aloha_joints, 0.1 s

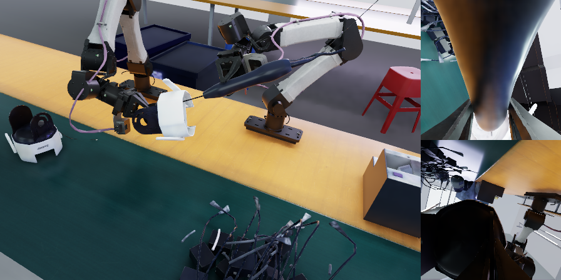R joints 18 109 68 -26 -71 95, 311 -9 156, -18 94 -30, -91 -27 -31, 3. L joints -57 46 35 -20 -63 -97, 244 181 266, 96 17 -23, 28 -33 90, 35. Camera 881 421 580, -75 -32 -58, -44 90 7
[-0.989, 0.804, 0.609, -0.349, -1.107, -1.686, 0.39, 0.320, 1.908, 1.185, -0.448, -1.244, 1.661, 0.03]

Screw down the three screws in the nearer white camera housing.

[-0.883, 0.628, 0.539, -0.369, -0.982, -1.597, 0.00, 0.310, 1.905, 1.189, -0.450, -1.235, 1.663, 0.00]
